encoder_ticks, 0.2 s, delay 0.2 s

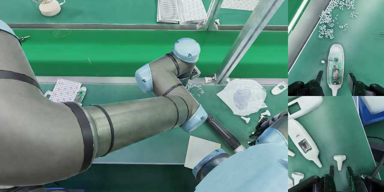R joints 37 -108 153 -136 -90 -122, 253 -416 38, 0 0 -100, -94 35 0, 25. L joints 34 -64 104 -130 -90 186, 432 -112 40, 0 0 -100, -88 -48 0, 49. Camera 73 2 770, 45 0 -89, 1 -100 0
2463,817,3791,502,1025,657,25,2429,1317,3236,564,1026,4160,49

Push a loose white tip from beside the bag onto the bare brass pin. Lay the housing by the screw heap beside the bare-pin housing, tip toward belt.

2457,882,3814,417,1025,650,25,2429,1349,3243,525,1026,4159,50
